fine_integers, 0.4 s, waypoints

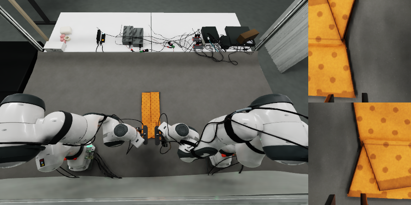R 58 -78 72, 0 25 -97, 100 3 1, 30. L 62 76 67, -1 -23 -97, -100 -2 1, 33. Camera -63 -5 1060, 39 -2 -92, -2 -100 2
5794,-7832,7163,-20596,-21179,-2660,2990,6234,7589,6677,21211,-20712,2291,3338

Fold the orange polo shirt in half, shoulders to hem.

5919,-6577,6520,-20843,-20952,-2645,2967,6055,7399,6709,21004,-20815,2589,3396
